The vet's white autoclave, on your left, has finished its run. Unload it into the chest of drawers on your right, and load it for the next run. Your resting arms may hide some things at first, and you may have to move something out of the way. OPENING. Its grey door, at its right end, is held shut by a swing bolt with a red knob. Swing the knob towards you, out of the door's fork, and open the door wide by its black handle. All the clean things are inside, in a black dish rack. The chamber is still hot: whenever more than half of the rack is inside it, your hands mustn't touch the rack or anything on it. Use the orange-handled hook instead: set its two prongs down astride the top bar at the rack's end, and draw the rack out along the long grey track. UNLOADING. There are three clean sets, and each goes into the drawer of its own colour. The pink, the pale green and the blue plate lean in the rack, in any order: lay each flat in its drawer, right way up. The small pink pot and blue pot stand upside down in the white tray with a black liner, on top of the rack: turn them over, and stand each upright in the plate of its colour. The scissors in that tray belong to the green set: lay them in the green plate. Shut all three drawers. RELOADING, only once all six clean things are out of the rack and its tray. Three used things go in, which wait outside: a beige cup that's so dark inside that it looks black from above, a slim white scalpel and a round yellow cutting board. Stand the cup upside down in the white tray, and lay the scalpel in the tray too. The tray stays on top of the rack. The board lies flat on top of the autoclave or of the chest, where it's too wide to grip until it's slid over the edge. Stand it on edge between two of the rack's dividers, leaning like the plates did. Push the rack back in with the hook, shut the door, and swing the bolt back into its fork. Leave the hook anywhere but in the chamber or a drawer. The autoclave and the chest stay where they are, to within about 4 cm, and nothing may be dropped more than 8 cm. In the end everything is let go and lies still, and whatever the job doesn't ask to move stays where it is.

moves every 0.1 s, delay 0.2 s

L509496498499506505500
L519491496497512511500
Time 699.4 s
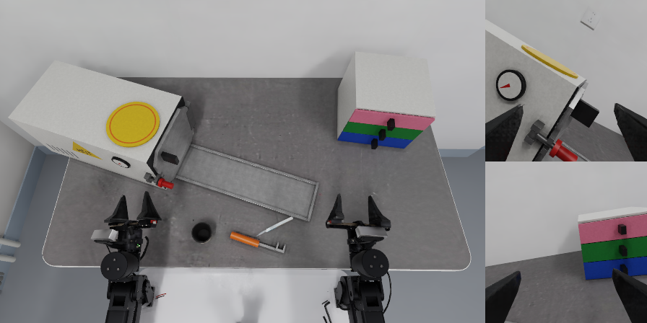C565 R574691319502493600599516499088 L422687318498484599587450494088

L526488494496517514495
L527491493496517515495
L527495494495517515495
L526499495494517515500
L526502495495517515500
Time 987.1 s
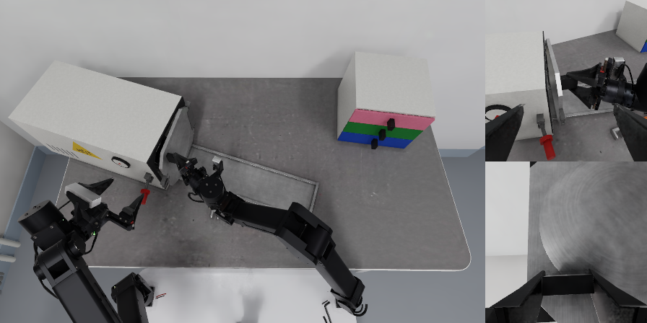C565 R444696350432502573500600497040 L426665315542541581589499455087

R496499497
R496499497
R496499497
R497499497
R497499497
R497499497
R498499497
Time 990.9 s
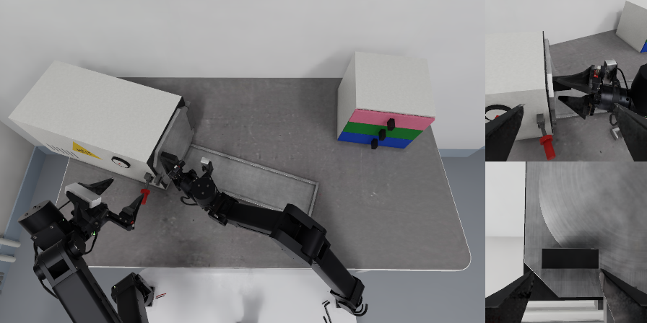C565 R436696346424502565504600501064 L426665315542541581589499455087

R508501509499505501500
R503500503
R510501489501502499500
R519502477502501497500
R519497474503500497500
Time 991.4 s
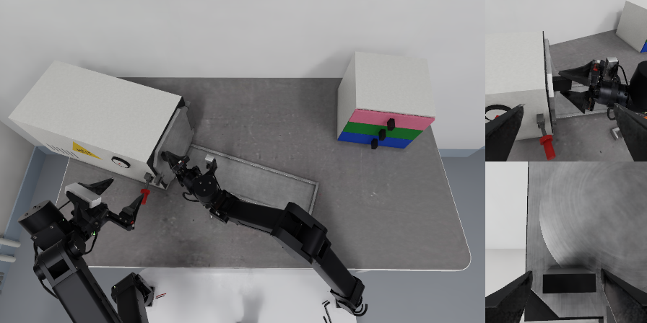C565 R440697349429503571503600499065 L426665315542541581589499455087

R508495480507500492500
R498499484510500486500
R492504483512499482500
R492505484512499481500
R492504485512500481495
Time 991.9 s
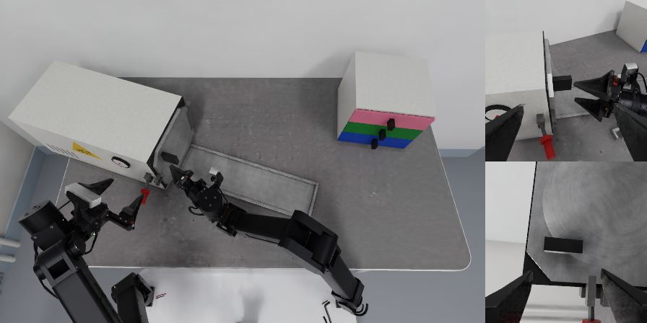C565 R444698339430507571516598507065 L426665315542541581589499455087

R492503486512500481495
R492503486512500481495
R493504486512500481500
R493505485512500480500
R493506485512499480500
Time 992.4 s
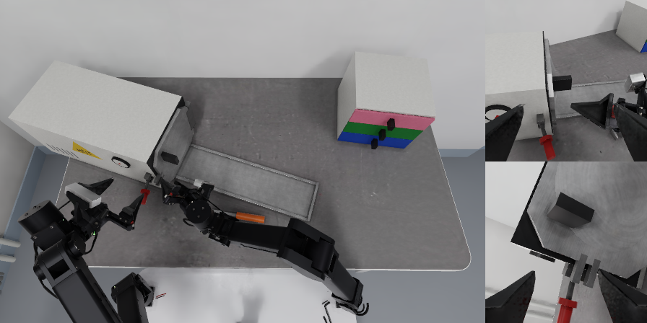C565 R439700331431514572543587524060 L426665315542541581589499455087

R492507486512499480500
R492508486511500480500
R493508486511500480495
R493508486512500480495
R493508486512500480495
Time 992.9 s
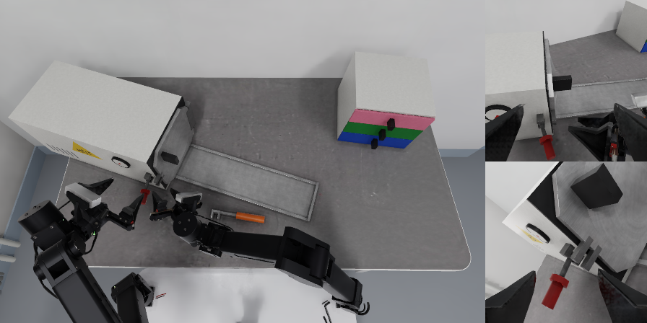C565 R435702324435520573565565539058 L426665315542541581589499455087

R493508486511500480500
R493508486511500480500
R493508486512500480500
R497506492508500487500
R497505493506500488500
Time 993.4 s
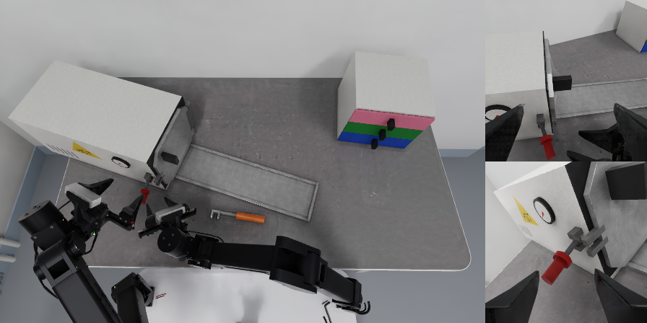C565 R431704316441525577579536549052 L426665315542541581589499455087

R497504494507500488500
R496505491507500488500
R497505494504500492500
R498503496504500493495
R498503496504500492495
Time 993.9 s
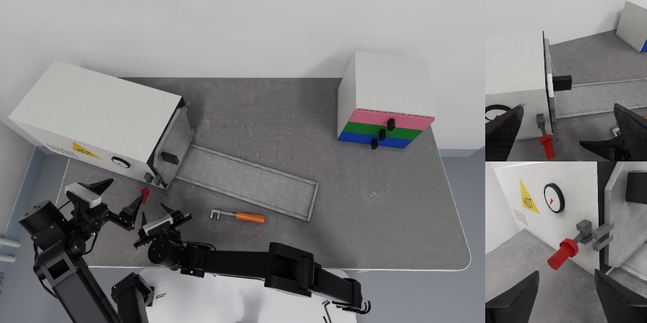C565 R429706312445526579583516553052 L426665315542541581589499455087

R497504494505500491500
R497504493505500491500
R498504495505500492500
R499503497503500495500
hold
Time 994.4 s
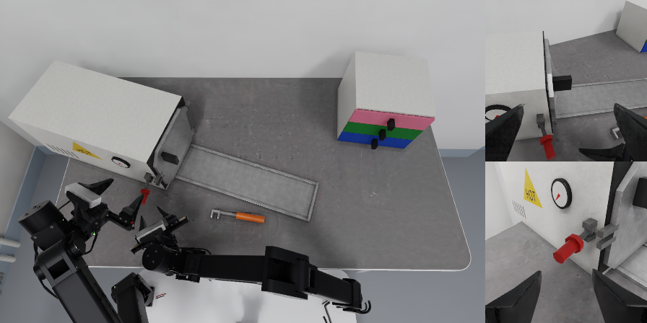C565 R427707310447527581584503554048 L426665315542541581589499455087

hold
hold
R493505513
R486509525500501499500
R485512527
R489511527
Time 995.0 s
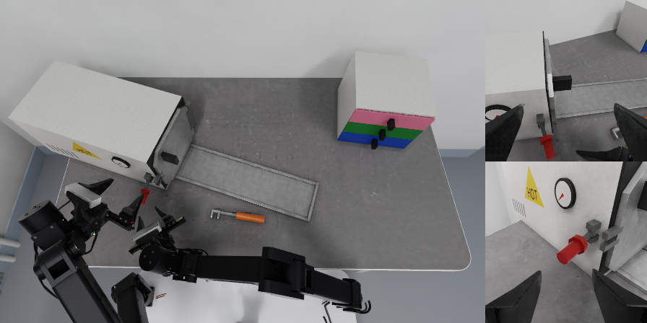C565 R425708311448527581584500554048 L426665315542541581589499455087

R490509524500497499500
R504505517500491499500
R519502513500487500500
R524496512501484501500
R523494515501483501500
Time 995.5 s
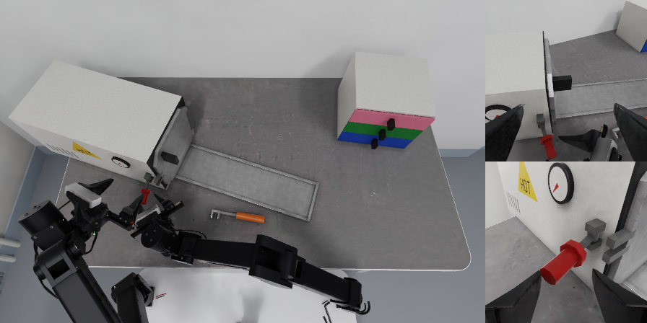C565 R423713322443529577580498560048 L426665315542541581589499455087

R522493519501483501500
R522493523501484502500
R521493527502484502500
R520492530502486502500
R516492527502494501500
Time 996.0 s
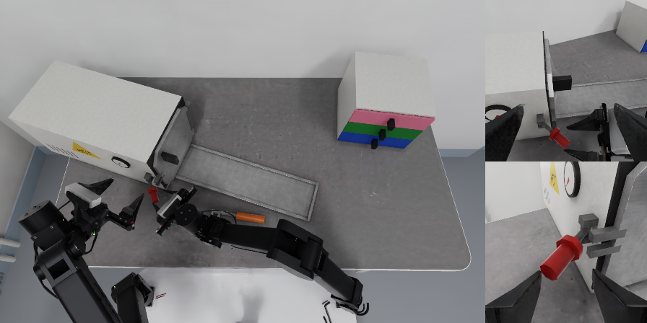C565 R431714324420530552554500584048 L426665315542541581589499455087

R513492526502497501500
R512492528503498502500
R512491529503498502500
R509492523502498502500
R504494512501497501500
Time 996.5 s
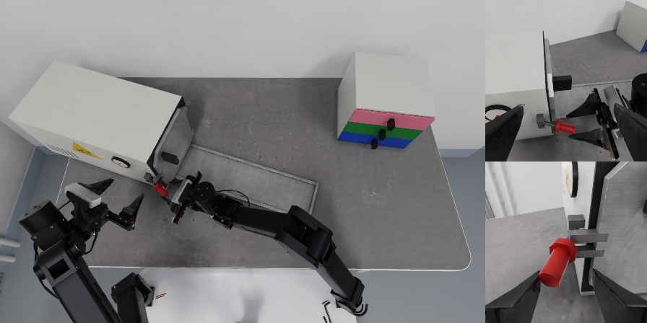C565 R436713331412530536538501592048 L426665315542541581589499455087

R503496509
R503496509
R504496511
R504496512
R503496510
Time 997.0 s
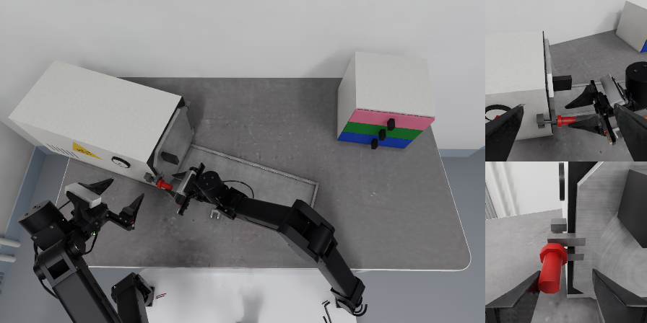C565 R437713336410529533534501594048 L426665315542541581589499455087

R503496508
R503496507
R503496507
R503496507
R503496507
R502497507
R502497506
R502497506
R502497506
R502497505
R502497505
R502497505
R502498505
R508495491
R514492478
R510494479
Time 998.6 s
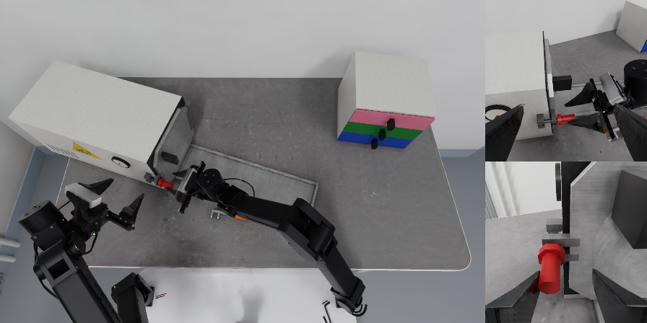C565 R438712337410529533534500594048 L426665315542541581589499455087

R512494480499497500508
R516497475497494499508
R515496472497492499505
R504499472497491499500
R507493472497491499532
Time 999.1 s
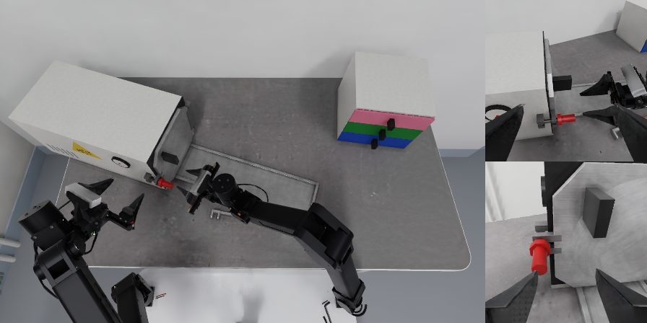C565 R449707336413526542543497590055 L426665315542541581589499455087

R516486469496491498531
R509489472497491498518
R498501476497491498500
R493514477495491496500
R492512477496491497500
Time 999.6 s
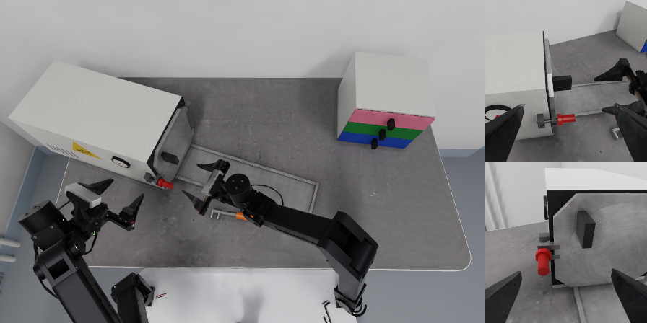C565 R457698333413524542543498590086 L426665315542541581589499455087

R492510478496491497500
R492509478496491498500
R494507483497494498500
R497504491499497499500
R498502495
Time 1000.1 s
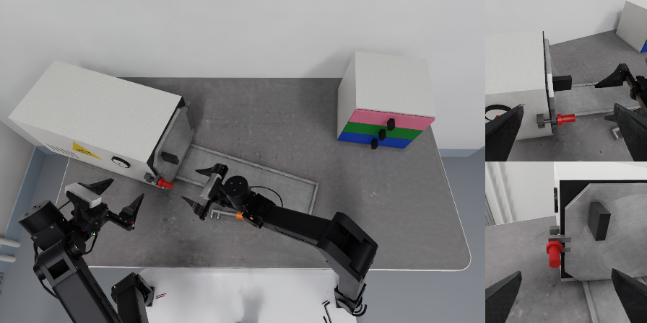C565 R456700329411527537538499592086 L426665315542541581589499455087

R499501498
hold
hold
hold
hold
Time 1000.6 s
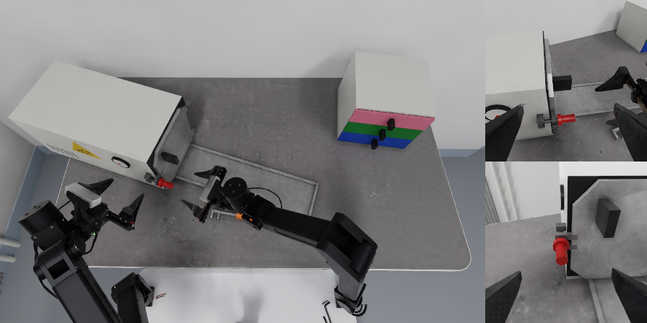C565 R455701328411528535537500593086 L426665315542541581589499455087

hold
hold
hold
hold
hold
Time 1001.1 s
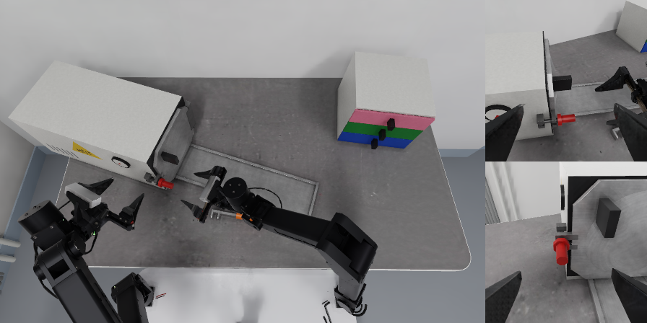C565 R455701327411528535536500593086 L426665315542541581589499455087

hold
hold
hold
hold
hold
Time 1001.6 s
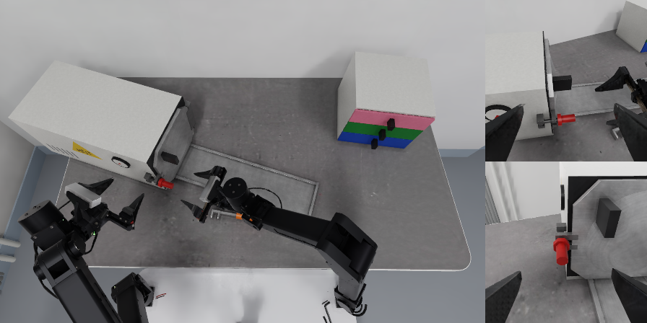C565 R455701327411528535536500593086 L426665315542541581589499455087

done
